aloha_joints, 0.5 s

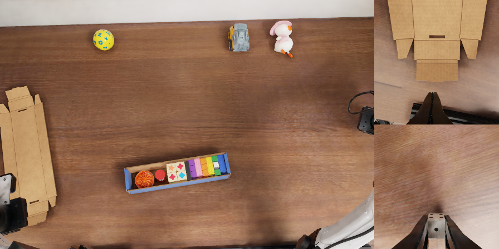R joints -38 117 76 -29 -7 -19, 361 -505 21, 33 -9 -94, -31 -95 -2, 17. L joints 60 76 47 -57 4 45, 119 431 91, 10 3 -99, 26 -97 -1, 0. Camera 33 30 896, 37 -1 -93, -3 -100 0
[1.043, 1.320, 0.825, -0.998, 0.068, 0.793, 0.00, -0.658, 2.049, 1.318, -0.509, -0.130, -0.325, 0.17]

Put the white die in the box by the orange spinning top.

[1.043, 1.320, 0.825, -0.998, 0.068, 0.793, 0.00, -0.357, 2.000, 1.406, -0.584, -0.155, -0.388, 0.12]
